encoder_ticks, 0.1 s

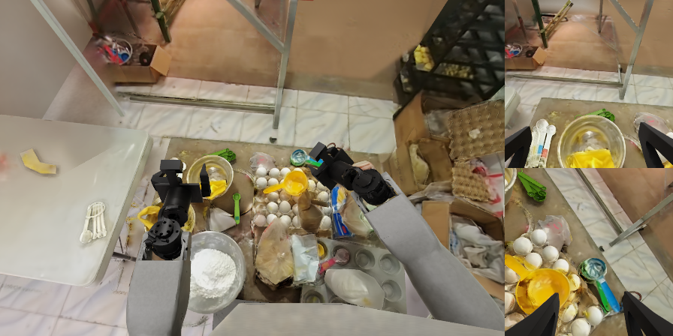R joints 8 -29 20 112 12 -36 24, 507 -129 282, 66 39 -64, 70 -63 35, 53. L joints -31 3 2 -126 4 26 -1, 447 239 355, 94 0 -35, 0 -100 0, 89. Torso joints -186. Base. Head 0 64. Camera 161 62 952, 43 0 -90, 0 -100 0
2141,1712,2281,3323,2183,1643,2326,53,1698,2086,2068,614,2093,2343,2040,89,-186,0,0,2048,2048,2780

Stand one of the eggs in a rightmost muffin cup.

2073,1692,2347,3289,2218,1638,2385,54,1698,2086,2068,614,2093,2343,2040,89,-186,0,0,2048,2048,2780
